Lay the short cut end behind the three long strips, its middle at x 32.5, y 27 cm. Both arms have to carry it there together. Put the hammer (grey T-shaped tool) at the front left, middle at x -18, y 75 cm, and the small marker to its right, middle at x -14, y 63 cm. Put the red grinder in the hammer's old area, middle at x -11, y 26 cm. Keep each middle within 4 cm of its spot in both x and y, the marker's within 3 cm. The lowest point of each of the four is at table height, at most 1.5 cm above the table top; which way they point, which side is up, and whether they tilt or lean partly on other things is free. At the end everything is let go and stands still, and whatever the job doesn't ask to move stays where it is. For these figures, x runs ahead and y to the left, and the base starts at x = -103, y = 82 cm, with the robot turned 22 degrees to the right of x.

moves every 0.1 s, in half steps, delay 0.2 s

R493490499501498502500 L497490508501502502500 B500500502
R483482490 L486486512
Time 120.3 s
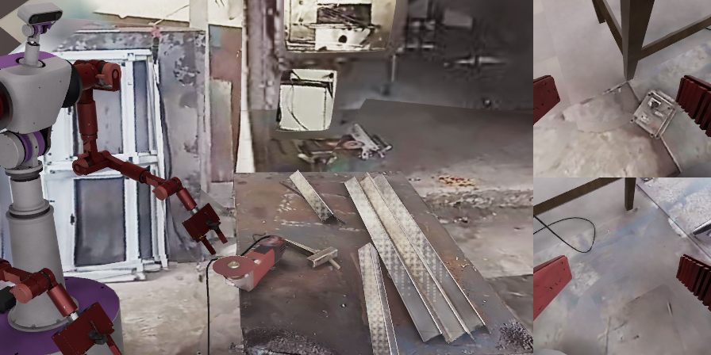C521 R390779618554581479462502408092e261710663 L453782812556581480462503407092e327708865 E500532

R470462484500494504500 L478466526503506507500
R457446479499490509500 L470450538504510509500
R444426473500490511500 L466432553506512510500
R434412471500488511500 L462418561508516514500
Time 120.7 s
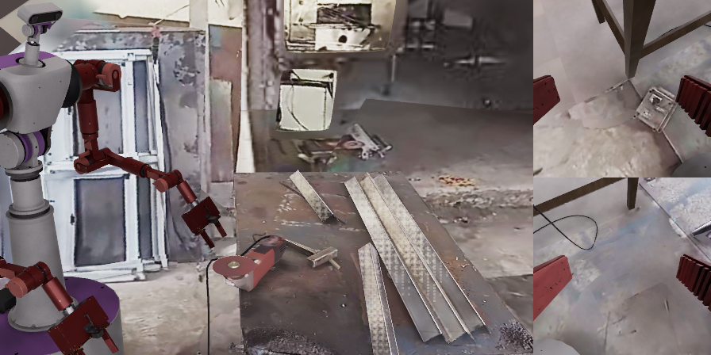C521 R385770617553583483467501406092e258709659 L451773817553582479458504410092e328707873 E500532

R431406468498486512500 L464408560508518514500
R428406467499486513500 L469404560508516514500
R428406467501486513500 L471400555508516514500
R432402467501484513500 L473398550508516514500
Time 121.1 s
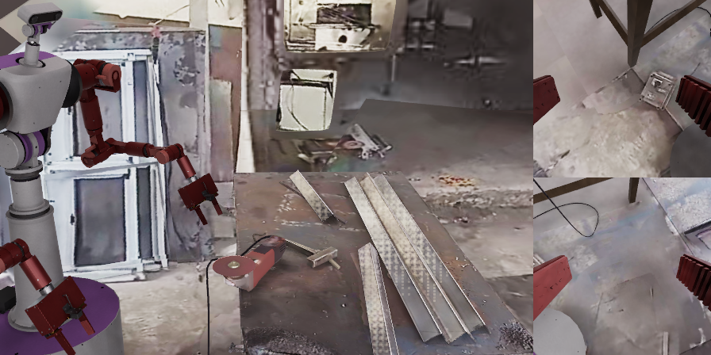C521 R370750612546588489477499403092e251705648 L444753830542588478446505416092e333701888 E500532

R431404468501486513500 L481394544510516513500
R429404469499486513500 L485390538510518513500
R431404470498486512500 L488388535508518514500
R433402467500486511500 L495384530507516512500
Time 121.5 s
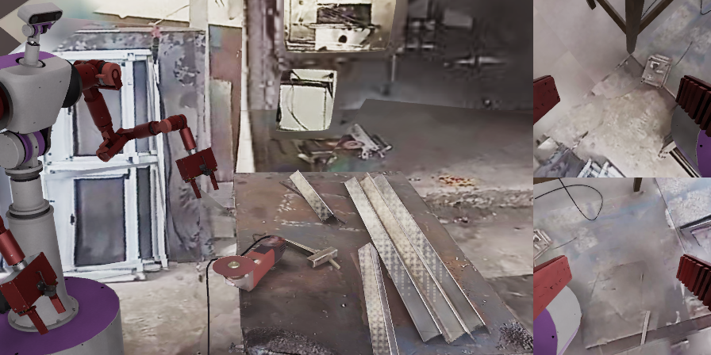C521 R355730607538592495490499401092e247699634 L440729840531593480435505424092e346695899 E500532

R431402468501486513500 L501382523507516512500
R433400467501486513500 L502382516507518512500
R433402469500486511500 L503400514506514510500
R433404469498486512500 L505414511506512509500
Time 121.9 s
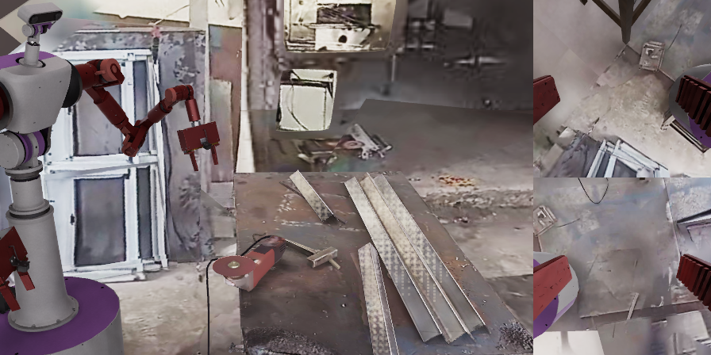C521 R338707601529596501504500400092e246689618 L439700846519596482425503434092e369687902 E500532

R444418473500488511500e480430430 L503442503504508505500
R454432478500492506500e468426437 L501466502502504504500e531460524
R466452481498494505500 L498486501e510462535
R479468487 L497500503
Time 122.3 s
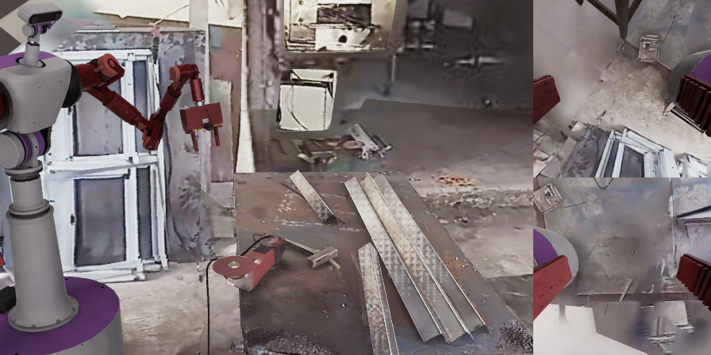C521 R327692597523597503513500401092e245679608 L440690847515597483421502439092e381681902 E500532

R490484491e481468480 L496504500
R498496494e481474486 L496504500e500494506
R498500494 L496504500e500494506
R500498496 L496504500
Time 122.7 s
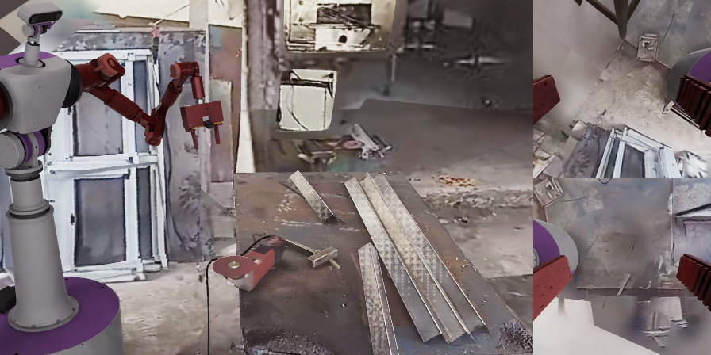C521 R325687596521598503514500401092e241673603 L440689847515597483421502439092e382677906 E500532

L497504499
hold
hold
hold
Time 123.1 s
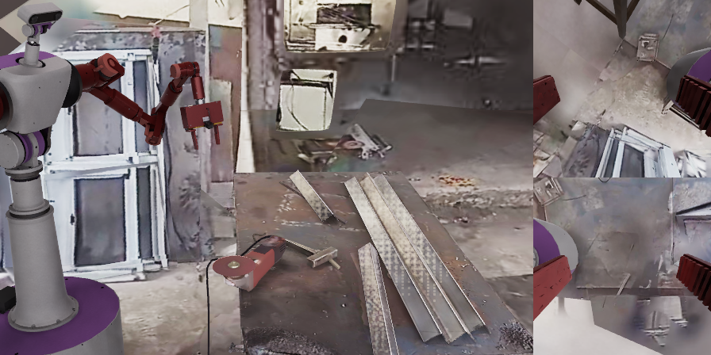C521 R325688596521598503514500401092e240672603 L440689847514598483421501439092e382676906 E500532

hold
R496500495e497494497
R483496485497502503500e482484494
R467490468494502507500e468466490
R455480454492504506500e449448486
R445470445488504507500e437430485
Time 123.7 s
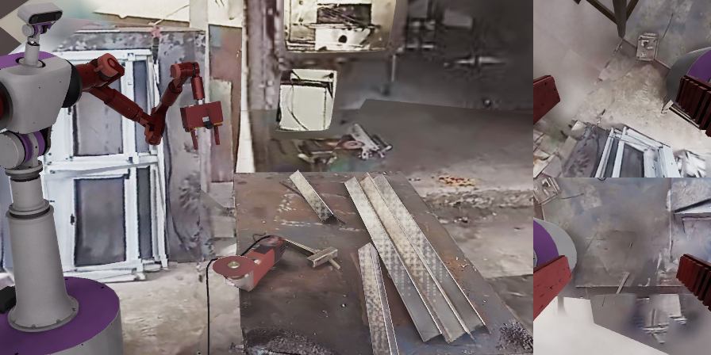C521 R321686592519598501513498401092e236667601 L440689847514598483421501439092e382676906 E500532

R442458437485502511500e436410481
R447444433481500512500e441388477
R458428435477494512500e452370477
R479418444476488514500e470356475
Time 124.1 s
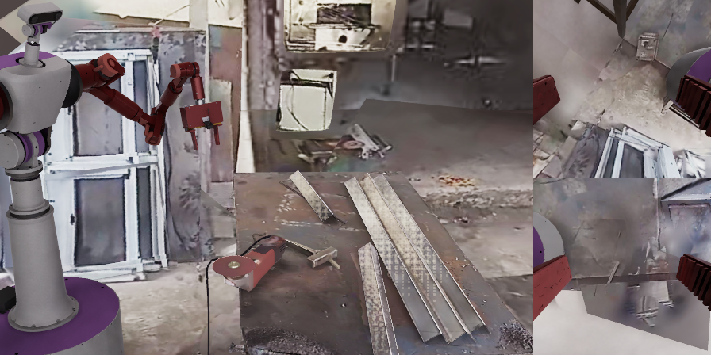C521 R310677579513599489511488401092e225648597 L440689847514598483421501439092e382676907 E500532

R506412456475482517500e497346471
R538408471474476515500e525342472
R572416492478468515500e556348473
R605434518483460516500e588356472
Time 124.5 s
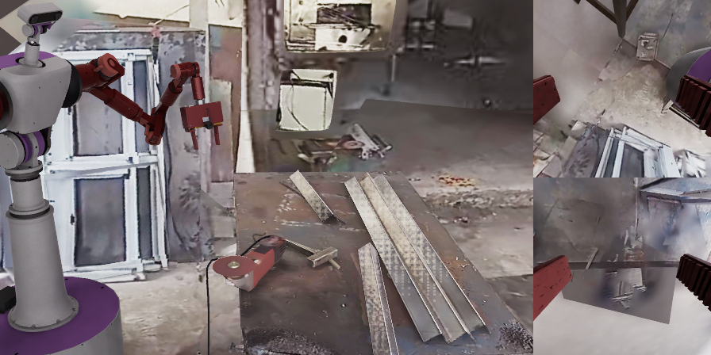C521 R313656569505595470529470409092e226614591 L440689847514598483421501439092e382676906 E500532

R632456547485454517500e616374476
R647484578492450516500e639398482
R655510607500448515500e655424488
R652534632505448513500e664452495
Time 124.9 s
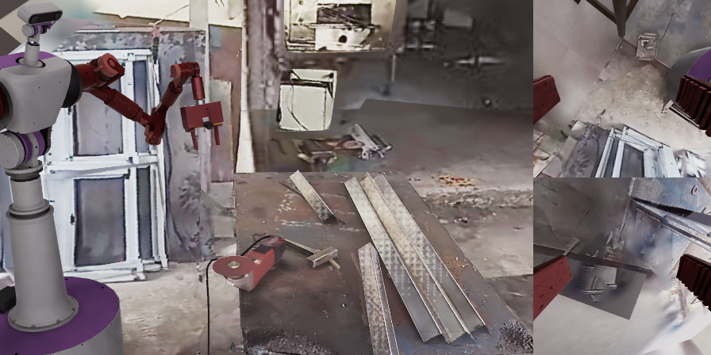C521 R341648581507593464561468428092e249591587 L440689847514598484421501439092e382676906 E500532

R639552653511448511500e663480502
R616566666516450513500e657502509
R595570673518454512500e648520517
R573568667519460509500e629532520
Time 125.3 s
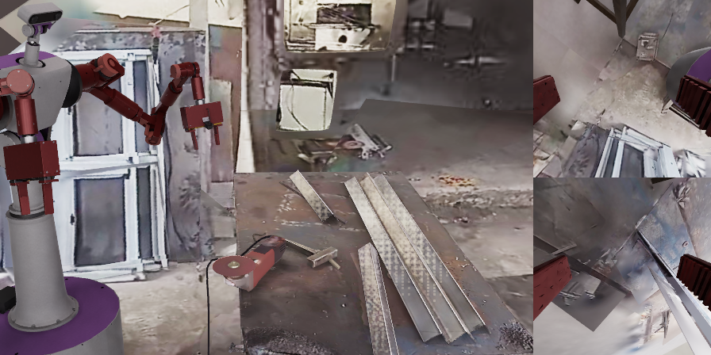C521 R367658609510596474584478450092e277585587 L440689847514598484421501439092e382676907 E500532

R551562652521468509500e606536521
R533550627518474508500e582534521
R518534592513480505500e556528516
R508518553507490501500e532518509
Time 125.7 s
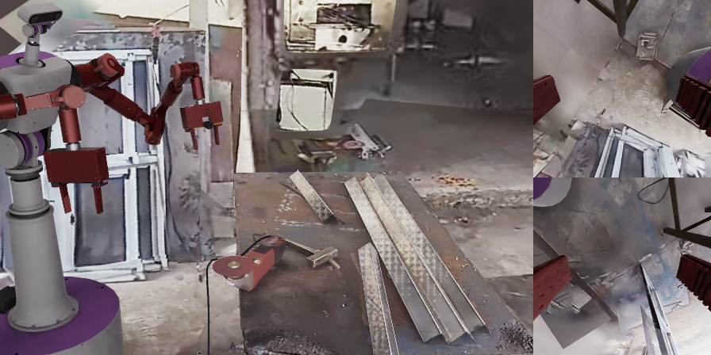C521 R379671641508599491595489471092e301591591 L440689848514598484421501438092e381676907 E500532

R502506521e510506504
R500500504
hold
hold
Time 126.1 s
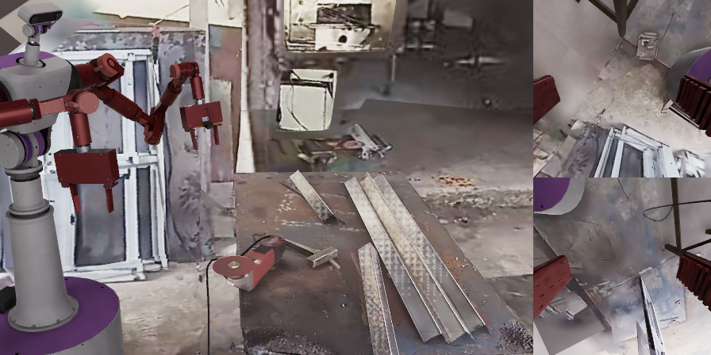C521 R381673649508600495597491475092e307594592 L439689848514598484421501438092e382676907 E500532

hold
L501498493500502500500e507498497
L505496470500510500500e522494489
L509494442498520501500e539490478
L513488419497530499500e554484468
L516484401497536499500e566476460
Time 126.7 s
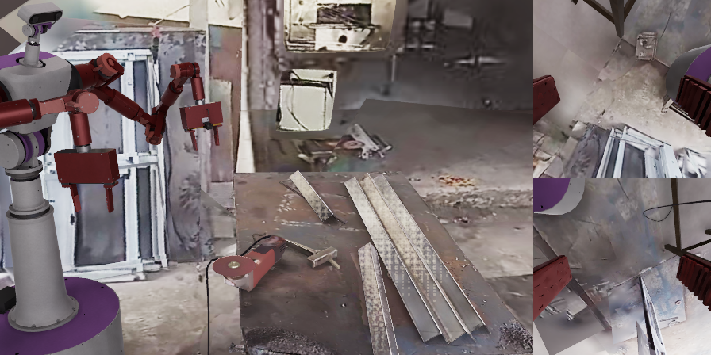C521 R381673649508600495597491475092e307594592 L440689842512598482417500444092e386675904 E500532

L513478387499540498500e578464452
L511472382501544497500e582452447
L509472382503546497500e585440442
L509466389507544495500e584428440
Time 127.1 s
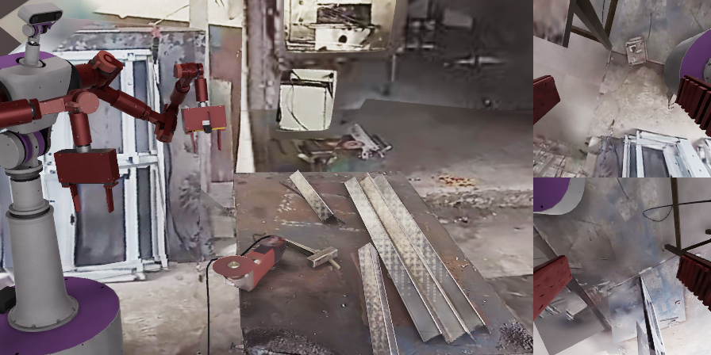C521 R381673649508600495597491475092e307594592 L442685815506598479403501476092e403665893 E500532

L505468401511542496500e579416440
L508464413512538493500e572408443
L509464427512534493500e561404447
L512466444515528494500e550402452
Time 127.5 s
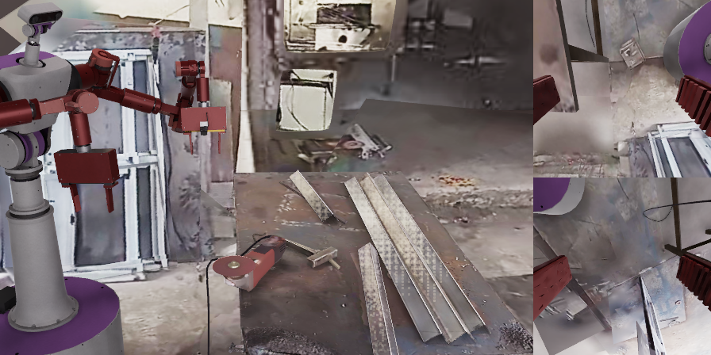C521 R381673649508600495597491475092e307594592 L443680797503599485400504504092e417651883 E500532

L515468457515522494500e539406458
L517470467512518493500e529414465
L515474479510514494500e519430473
L512480487509508496500e511446480
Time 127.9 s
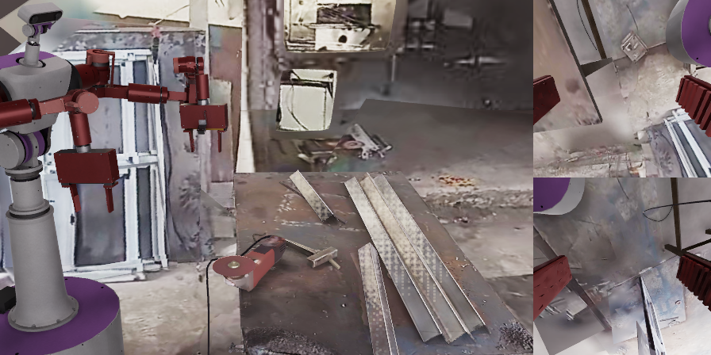C521 R381673649508600495597491475092e307594592 L446674787505600494403506522092e426633874 E500532

L508490493504504499500e506470489
L503494497e501490497
hold
hold
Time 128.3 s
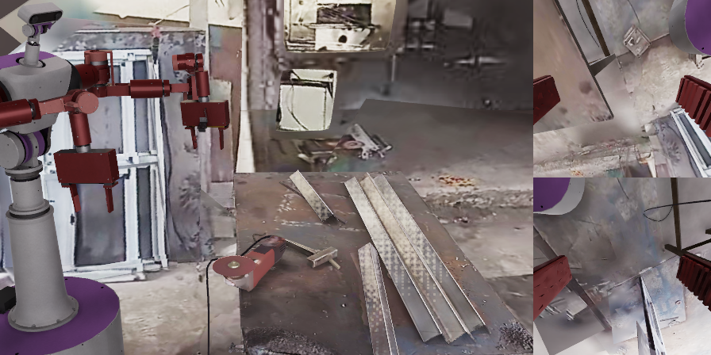C521 R381673649508600495596491475092e307594592 L447671784506600497404507527092e428625870 E500532

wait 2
B505499503
B510498506
B514496508
B518495509
B519495510
B520495511
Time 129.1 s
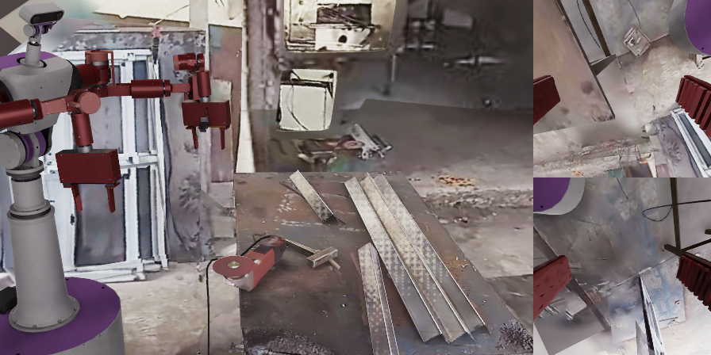C521 R384673648508600495597491476092e310594591 L449671784506600497404507526092e430625870 E500532

B520494511
B519494511
B519494511
B519494511
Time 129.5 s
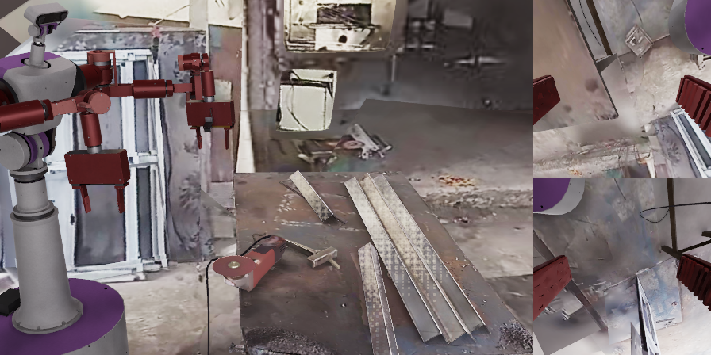C521 R391673647508600495597491478092e319594588 L453671784507600498403507524092e432625870 E500532

B519494511
B520494511
B520494511
B520495511
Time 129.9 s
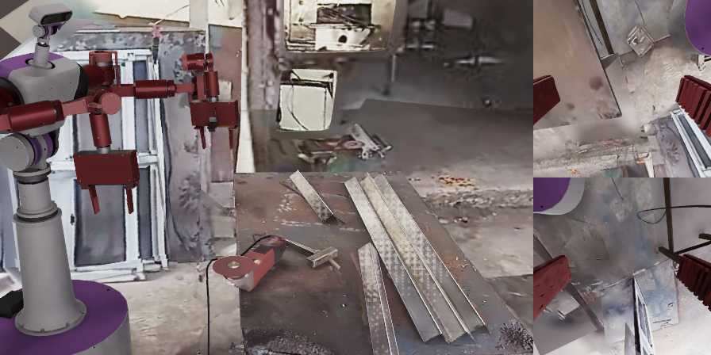C521 R397673646508600495598491480092e326594586 L456671785507600498403507522092e433625870 E500532

B519495511
B519495511
B519494511
B519494511
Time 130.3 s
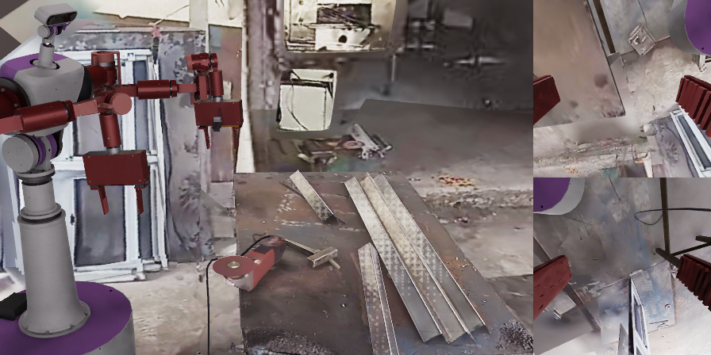C521 R403673645508600496598491482092e333594584 L460671785507600498402507520092e435625870 E500532

B519494511
B520494512
B520494511
B520494511
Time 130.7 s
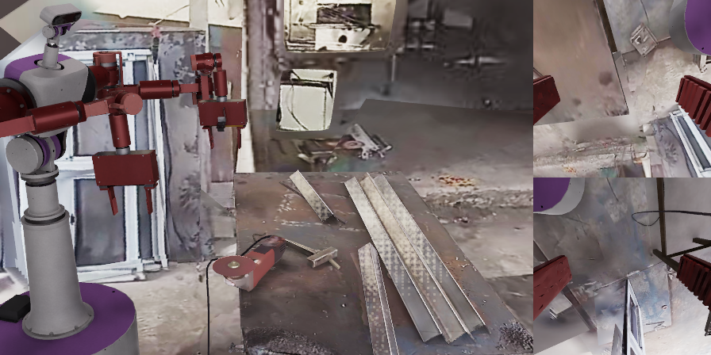C521 R411673645508600496598491484092e342594582 L464671786507600498402507518092e437625870 E500532

B519494511
B519494511
B519494512
B519494511
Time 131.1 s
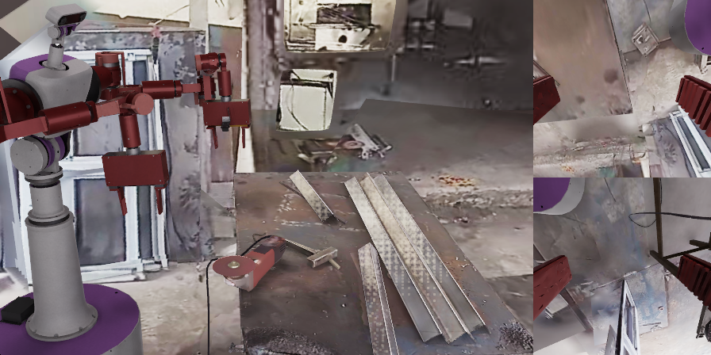C521 R416673644508600496599491486092e349594580 L467671786507600498402507516092e439625870 E500532

B519494511
B519495511
B519495511
B520495511
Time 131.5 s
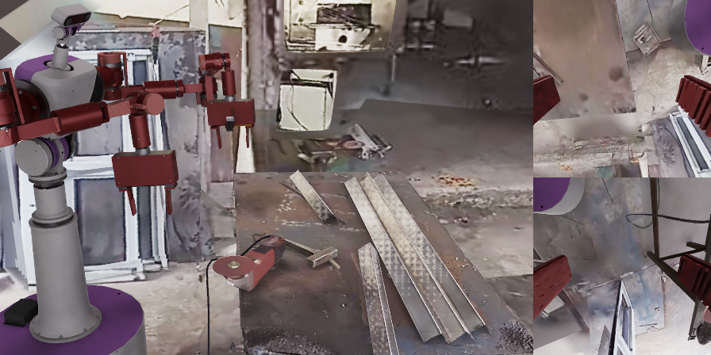C521 R423673644509600496599491488092e357594578 L470671787507600498401507514092e440625870 E500532

B520494511
B520494511
B519494511
B519494511
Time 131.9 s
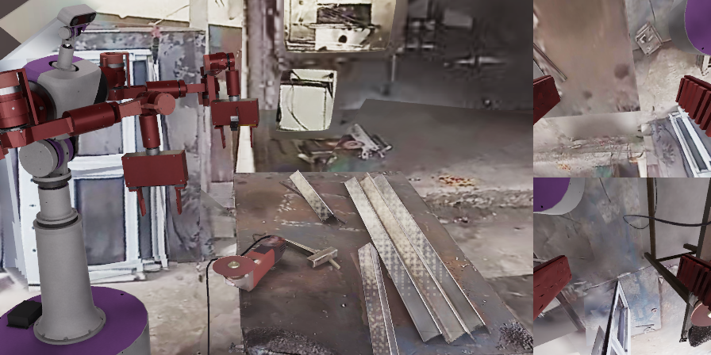C521 R430673644509600496599491491092e366594577 L475671788507600498401507512092e442625871 E500532

B519494511
B519494512
B519494511
B519494511
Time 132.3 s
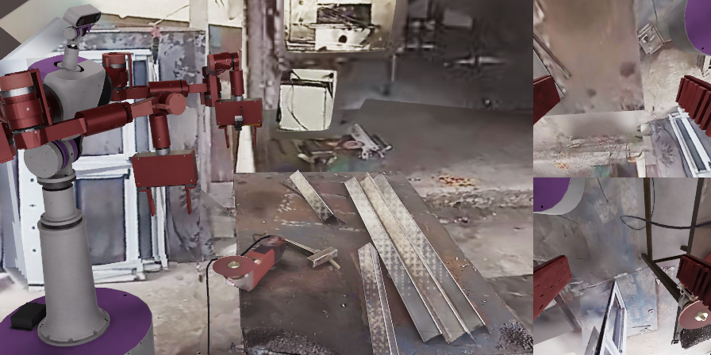C521 R436673644509600496599491493092e373594576 L478671789507600498401507510092e444625871 E500532

B519494511
B519494511
B520494511
B520494511
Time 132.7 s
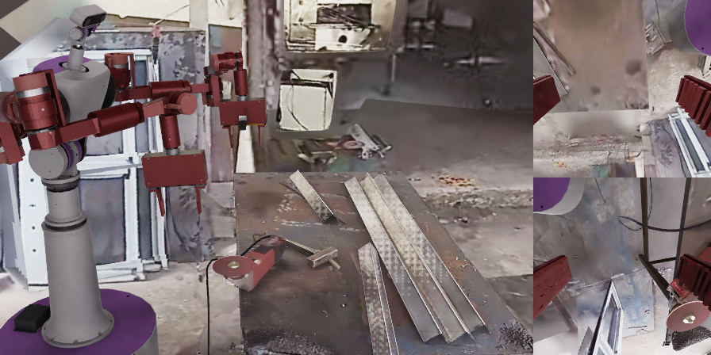C521 R443673644509600497599491495092e381594574 L481671790507600499401507508092e446625871 E500532

B520494511
B519494511
B519494512
B519494511
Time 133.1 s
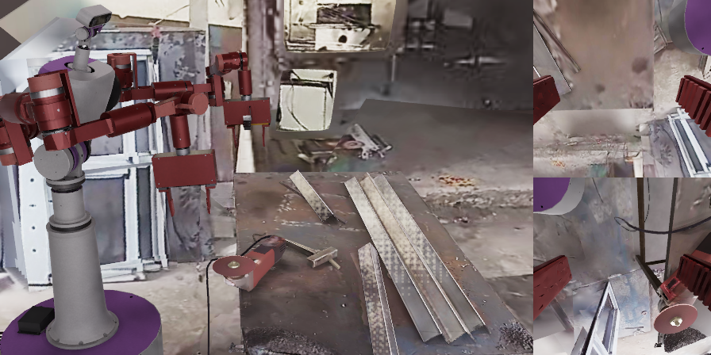C521 R449673644509600497600491497092e389594573 L485671791507600499400507506092e447625871 E500532

B519494511
B519494511
B519494511
B519494511
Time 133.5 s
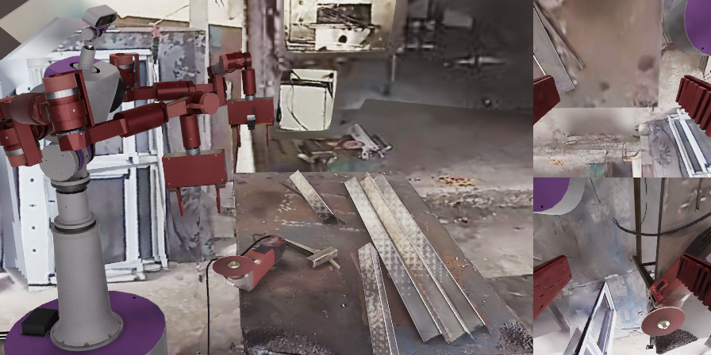C521 R456673644509600497600491499092e397594572 L488671792507600499400507503092e449625871 E500532

B519494511
B519494511
B519494511
B519494511
